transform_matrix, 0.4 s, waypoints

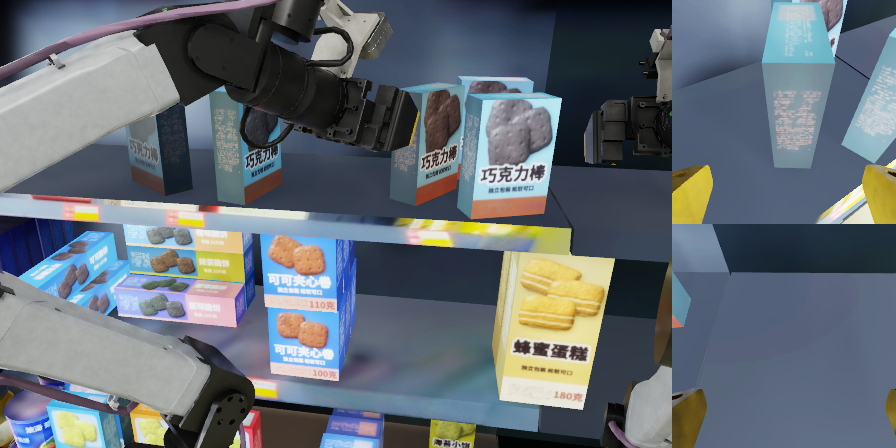R 274 -248 319, 84 3 -55, 4 -100 0, 94. L 205 65 358, 79 -48 -38, -52 -85 0, 77. Camera -401 4 487, 91 15 -38, 16 -99 0
right matrix: 0.545 0.038 0.837 0.274 0.024 -0.999 0.030 -0.248 0.838 0.003 -0.546 0.319; gripper: 0.094
left matrix: 0.325 -0.522 0.789 0.205 -0.204 -0.853 -0.481 0.065 0.924 -0.004 -0.383 0.358; gripper: 0.077

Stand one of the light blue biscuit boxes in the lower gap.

left matrix: 0.283 -0.557 0.781 0.261 -0.198 -0.830 -0.521 0.022 0.939 -0.008 -0.345 0.332; gripper: 0.076
